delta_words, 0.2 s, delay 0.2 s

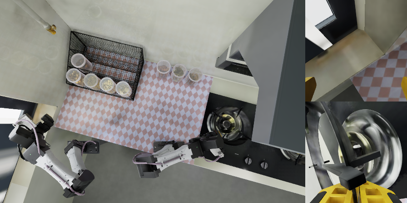R 353 999 -64, 69 69 22, -59 72 -36, 3. L -636 910 4, -50 71 50, 76 7 65, 94. Camera 1113, -2 99 13, 100 2 0

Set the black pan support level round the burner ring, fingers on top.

R right 3 down 17 away 18 tipaway 10 ccw 2 tipright 3 close 3 L right 0 tipaway 0
